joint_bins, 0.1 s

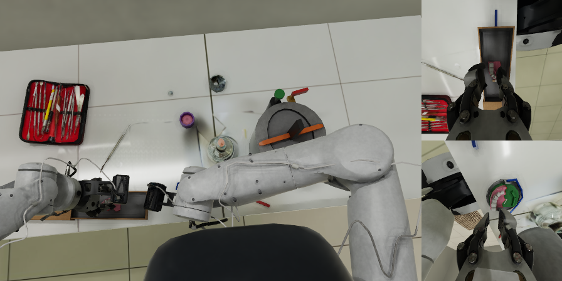R joints 3 -81 -20 -104 -4 24 69, 267 39 63, 3 6 -100, 96 -28 1, 20. L joints -37 -26 66 -113 48 -36 -9, 294 268 68, -4 -38 -93, -99 11 0, 22. Camera 188 6 993, 26 -3 -97, -10 -100 0

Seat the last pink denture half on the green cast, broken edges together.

132 138 128 119 129 126 129 42 128 121 128 124 120 133 115 46
